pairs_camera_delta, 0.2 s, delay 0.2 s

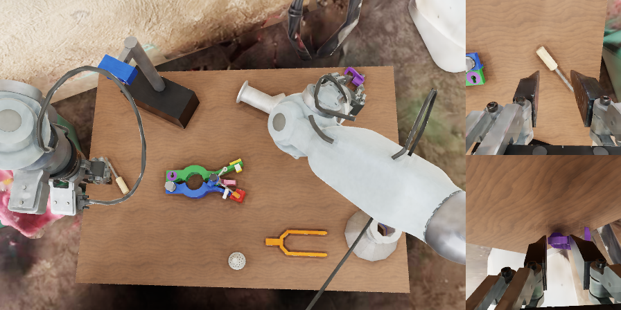R 248 -146 896, 49 -35 80, -74 -65 17, 23. L -244 48 822, 11 26 96, -99 -4 13, 29. Camera 967, -11 -26 -96

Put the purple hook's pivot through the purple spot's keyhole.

R: position x=-5 y=+5 z=-10 rotation rx=-0.5 ry=-1.3 rz=+1.0 grip=-22 | L: position x=+1 y=-1 z=+1 rotation rx=+0.1 ry=+2.3 rz=-2.5 grip=-8
